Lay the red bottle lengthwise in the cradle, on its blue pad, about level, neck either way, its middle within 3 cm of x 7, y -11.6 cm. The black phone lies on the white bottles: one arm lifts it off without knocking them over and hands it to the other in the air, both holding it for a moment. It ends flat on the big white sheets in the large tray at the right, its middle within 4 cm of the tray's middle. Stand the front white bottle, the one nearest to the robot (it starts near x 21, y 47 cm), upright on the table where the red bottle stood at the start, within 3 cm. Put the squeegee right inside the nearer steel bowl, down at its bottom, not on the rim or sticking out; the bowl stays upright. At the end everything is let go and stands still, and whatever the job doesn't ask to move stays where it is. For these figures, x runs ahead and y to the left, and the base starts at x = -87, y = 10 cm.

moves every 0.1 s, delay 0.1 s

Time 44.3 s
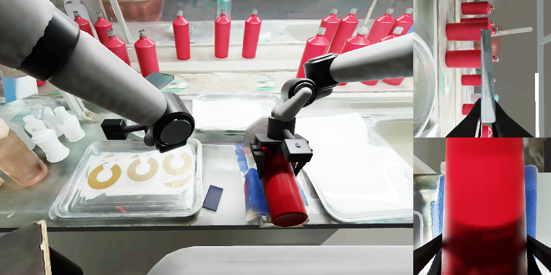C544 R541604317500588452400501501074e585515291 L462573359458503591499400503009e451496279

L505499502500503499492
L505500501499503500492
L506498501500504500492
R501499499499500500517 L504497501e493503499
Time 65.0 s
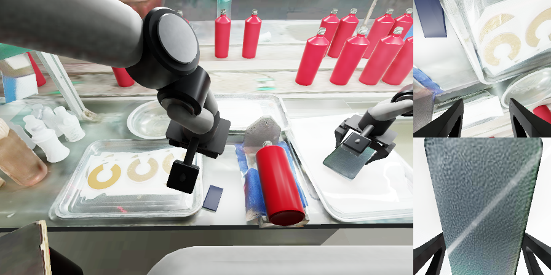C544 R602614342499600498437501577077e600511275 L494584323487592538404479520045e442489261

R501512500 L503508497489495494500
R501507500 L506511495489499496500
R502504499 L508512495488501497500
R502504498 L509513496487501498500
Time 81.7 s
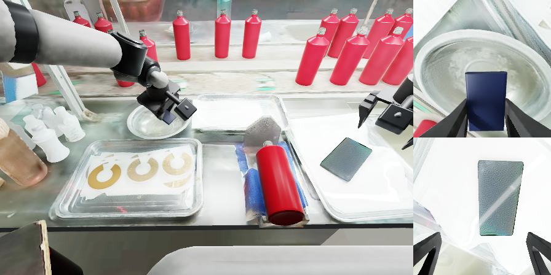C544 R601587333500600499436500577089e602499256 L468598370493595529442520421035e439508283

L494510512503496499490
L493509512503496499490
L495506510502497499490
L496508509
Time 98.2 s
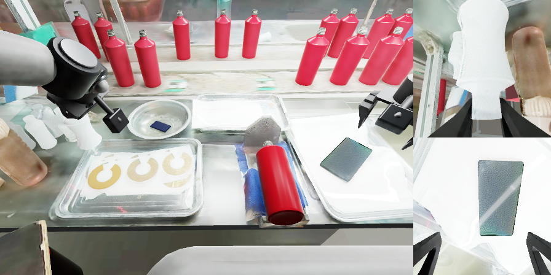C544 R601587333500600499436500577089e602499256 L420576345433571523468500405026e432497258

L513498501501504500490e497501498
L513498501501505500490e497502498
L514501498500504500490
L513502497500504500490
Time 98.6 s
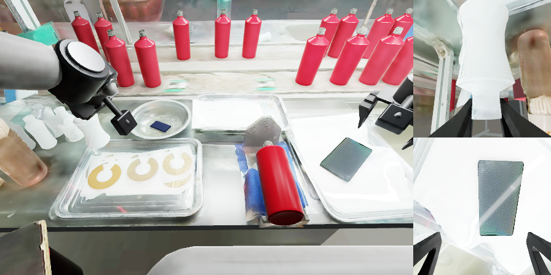C544 R601587333500600499436500577089e602499256 L425576345435570528461501408026e431497257

L514500499500505500490
L514499500501505500490
L515499500501505500490
L513500500501505500490
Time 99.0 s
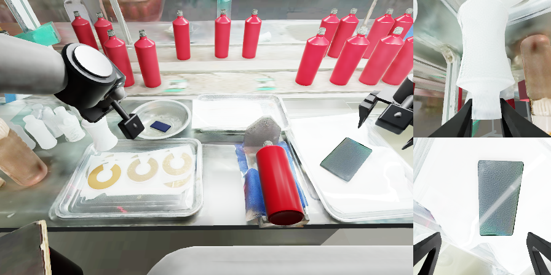C544 R601587333500600499436500577089e602499256 L431577344437571531456500410026e431497256

L513499501501505500490
L515498501501505500490
L517499501501506500490
L517499501501506500490e498501501
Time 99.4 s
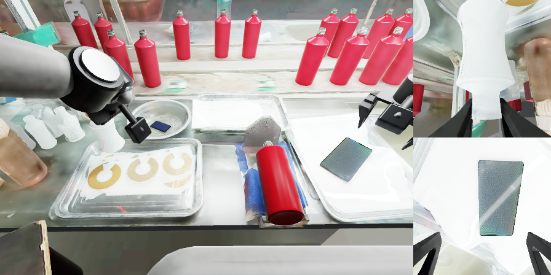C544 R601587333500600499436500577089e602499256 L436577343438571534451500413026e432496256

L516499501502506500490e497502501
L515501499501505500490
L512502498500504500490
L511501499500504500490
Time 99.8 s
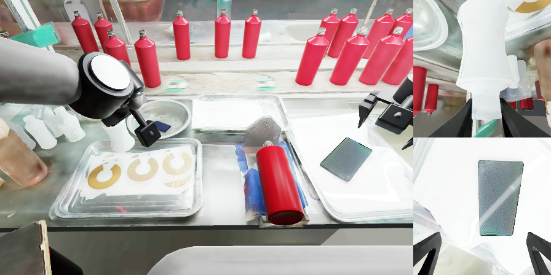C544 R601587333500600499436500577089e602499256 L443577343441570540444501417026e431497256

L513501499500504500490
L515501500500505500490
L517500500500506500490
L516499500501506500490
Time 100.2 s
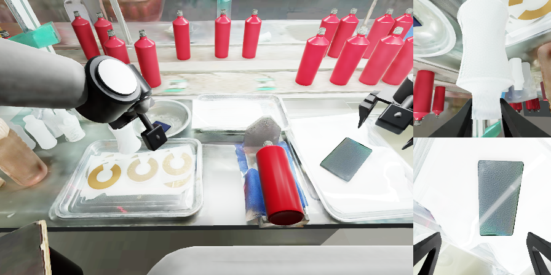C544 R601587333500600499436500577089e602499256 L447577343443570543440500420026e432496257

L517499500501506500490
L518500501501506500490
L517500501501506500490
L514499501501505499490e499501502
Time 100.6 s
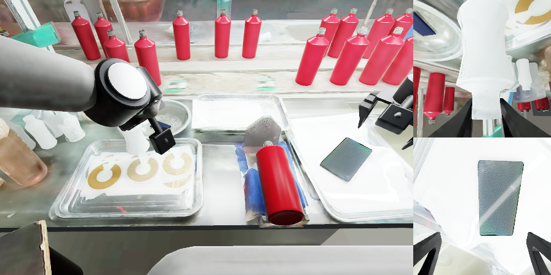C544 R601587333500600499436500577089e602499256 L453577342446570546435500424026e433496258

L514499501501505499490e499501502
L515501499500505499490
L516502499500505500490
L517501499500506500490
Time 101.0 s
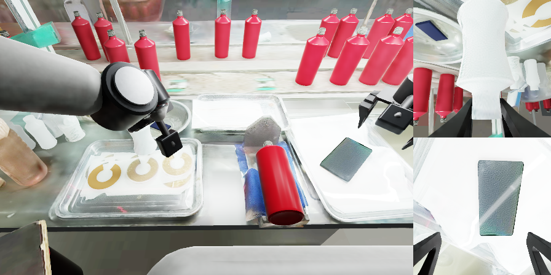C544 R601587333500600499436500577089e602499256 L458577342449570550430500428026e433496258

L518501500500506500490
L518500500500506499490
L519499501501507499490
L517500501501506499490
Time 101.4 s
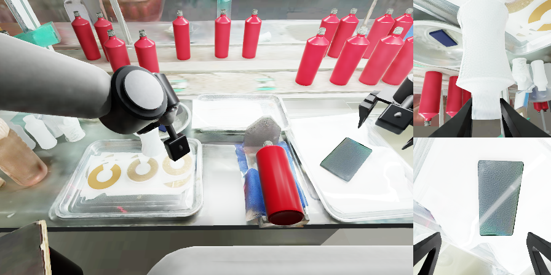C544 R601587333500600499436500577089e602499256 L464578341452570553426500433026e434496260

L516501500500505500490
L517500500500506500490
L519500500501507499490
L519500500501506499490
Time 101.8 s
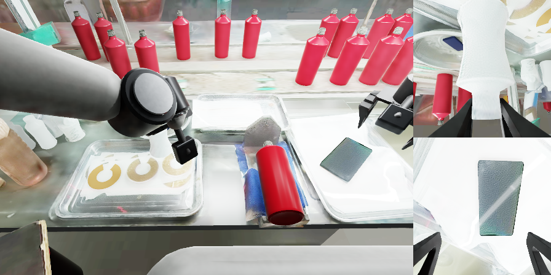C544 R601587333500600499436500577089e602499256 L469578341455570555422499438026e435495261

L519500500501506499490
L519499500501506499490
L518500500500506499490
L516500501501506499490
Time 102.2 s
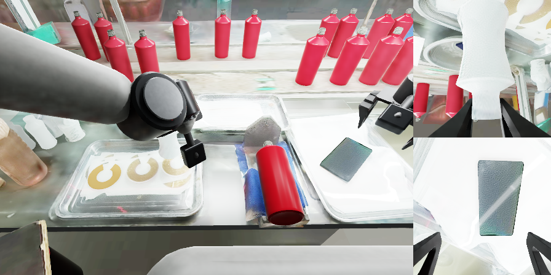C544 R601587333500600499436500577089e602499256 L475578340459570558418499443026e436495263

L517500500501506499490
L518501499500506499490e509495505
L519501499500506500490e510494506
L518500499500506500490
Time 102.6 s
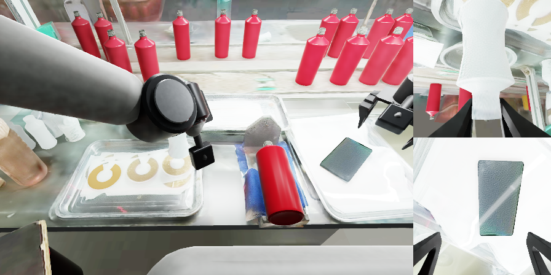C544 R601587333500600499436500577089e602499256 L482578340464570562414500450026e438495265

L516501499500505499490
L517501499500505499490
L519501498500506499490
L517500499500506499490
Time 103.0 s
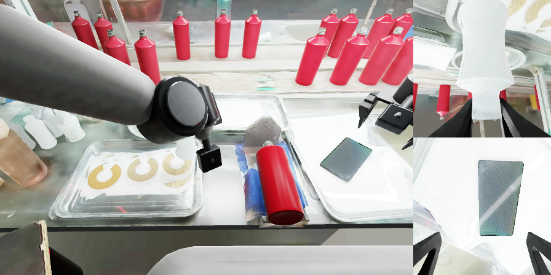C544 R601587333500600499436500577089e602499256 L487579339467570563411499454026e440494267

L516500500500506499490
L518500500500506499490e510495505
L520501499501507499490e512494506
L519501498501506500490
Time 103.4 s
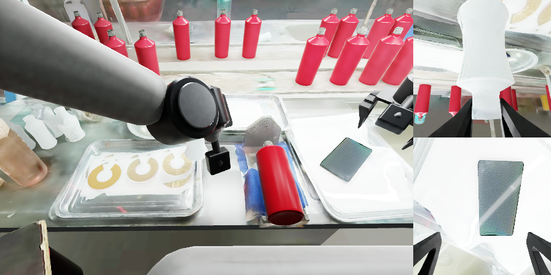C544 R601587333500600499436500577089e602499256 L493579339473570566408500462026e442493268

L516501499500505500490
L516501499500505499490
L512501499500504499490
L514502500500504499490
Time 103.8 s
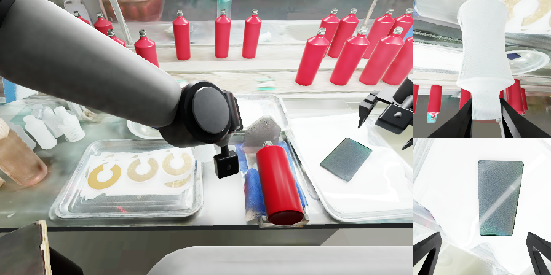C544 R601587333500600499436500577089e602499256 L498579338476570567406499467026e445493271

L516504500500505499490
L518506499500506499490
L517506500500505499490
L513504501501504499490e511497506
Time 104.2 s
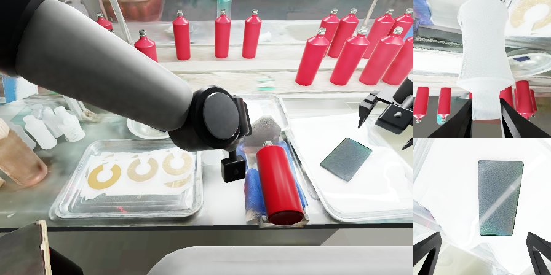C544 R601587333500600499436500577089e602499256 L503581337480571568404499472026e447493273

L510507502501503499490e512498508
L508510502
L506515501
L507516500
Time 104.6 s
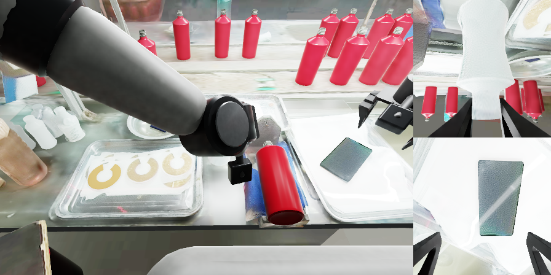C544 R601587333500600499436500577089e602499256 L508583338482569570403500476026e451493277

L504512500
L503510501
L502512501
L501511500
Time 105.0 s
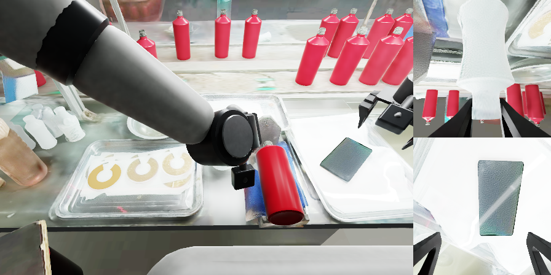C544 R601587333500600499436500577089e602499256 L509588338483570569403500476026e454496281

L501511500
L500512502
L500510501
L502504500
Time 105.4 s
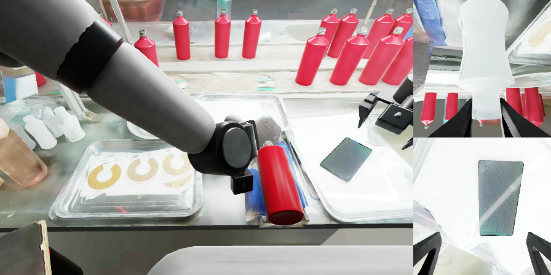C544 R601587333500600499436500577089e602499256 L509593337482570569403499475026e455498284

L501500502500501499530
L501500502500501499530
L501500502501501499527
L501500500500501500507
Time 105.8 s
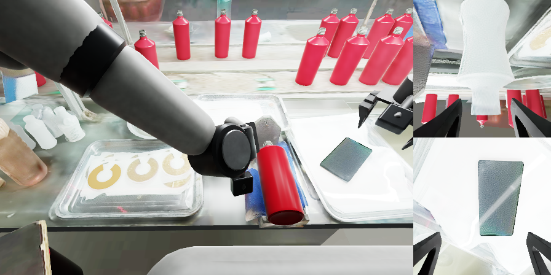C544 R601587333500600499436500577089e602499256 L509593337483570569403500476051e456498284

hold
hold
hold
L501488493
L503476486
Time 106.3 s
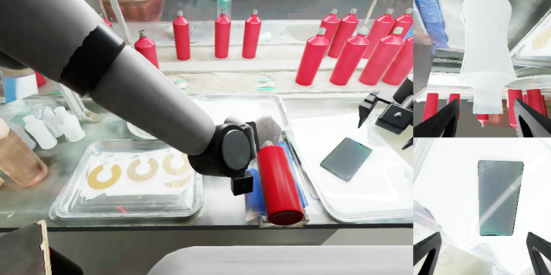C544 R601587333500600499436500577089e602499256 L510593337483570569403500477054e455497283

L495463488
L485456497
L472452506501497500500
L471449509
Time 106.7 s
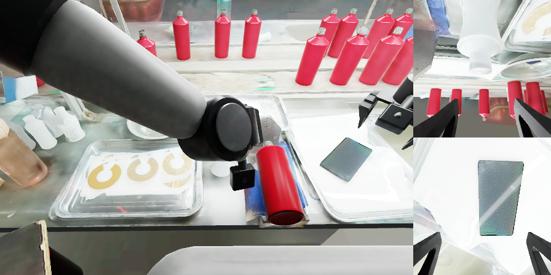C544 R601587333500600499436500577089e602499256 L507580334484571569402499478054e449491272

L474455509
L479461508
L488479504e496494479
L496490502e502495491
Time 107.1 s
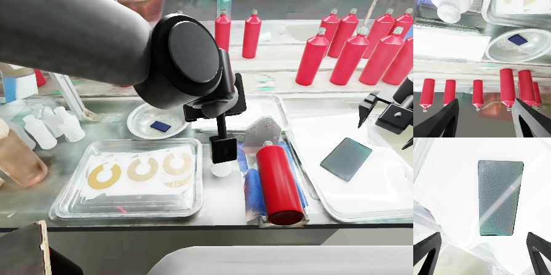C544 R601587333500600499436500577089e602499256 L499565337484571569403500477054e441488257

L500497500
L500501498
hold
hold
hold
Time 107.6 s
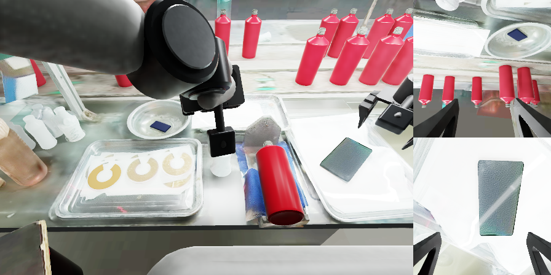C544 R601587333500600499436500577089e602499256 L498563338484570570403501477054e441487254

hold
hold
hold
hold
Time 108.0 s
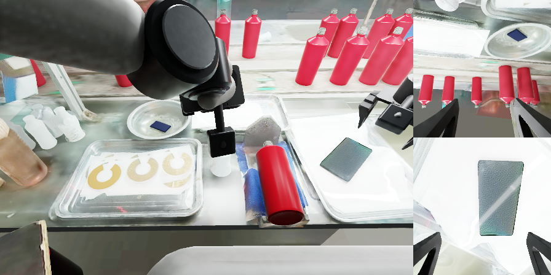C544 R601587333500600499436500577089e602499256 L498563337484570569403501476054e441487254

hold
hold
hold
hold
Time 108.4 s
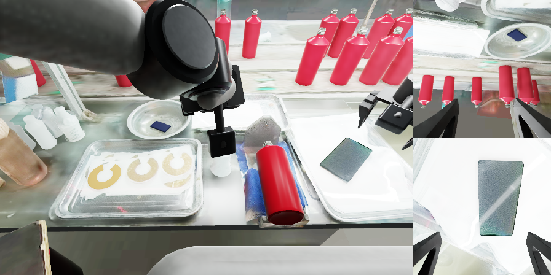C544 R601587333500600499436500577089e602499256 L498563337484570569403501476054e441487254

hold
hold
hold
hold
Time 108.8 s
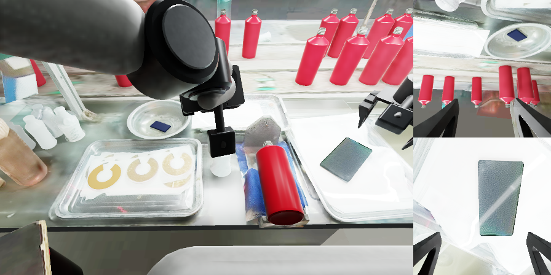C544 R601587333500600499436500577089e602499256 L498563337484570569403501476054e441487254

done
